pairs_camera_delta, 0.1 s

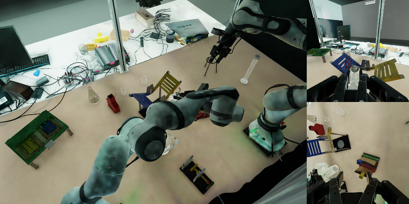R 367 -244 1154, -36 71 60, 82 -7 57, 61. L 131 -35 1079, -81 -27 53, 55 -67 50, 23. Camera 1154, 0 -60 -80

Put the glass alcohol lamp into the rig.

R: position x=+0 y=+0 z=+0 grip=+1 | L: position x=-1 y=+16 z=+36 rotation rx=+0.9 ry=+2.4 rz=+1.3 grip=-23
